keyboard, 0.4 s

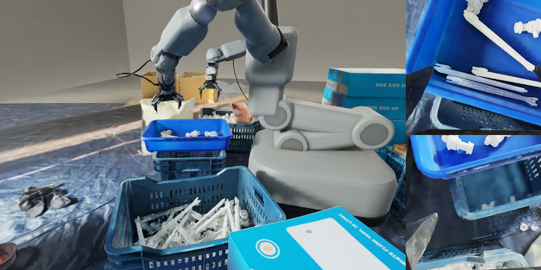R 39 314 1400, -11 87 -47, -98 -2 18, 101. L -166 285 1033, -9 86 50, 94 -9 32, 101. Camera 727, 0 37 93, 100 0 0

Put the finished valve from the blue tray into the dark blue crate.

R> a13 f1 s45 i3 q15 l1 L> d29 r4 w59 k2 e13 l7
